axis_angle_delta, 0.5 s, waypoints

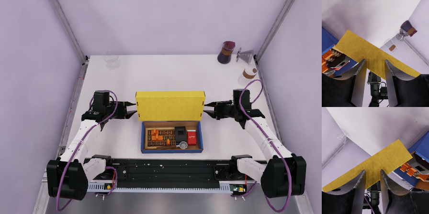R 277 -179 147, 55 46 -69, -78 0 -62, 23. L 277 180 151, 59 -43 -69, 77 3 64, 30. Camera -179 25 966, 49 2 -87, 1 -100 -2

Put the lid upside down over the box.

right position: -3.7 1.2 1.9; rotation: 0.15 0.98 0.10 23.2; gripper: 2.3
left position: -4.0 -1.8 1.5; rotation: -0.17 0.97 -0.15 24.0; gripper: 3.0
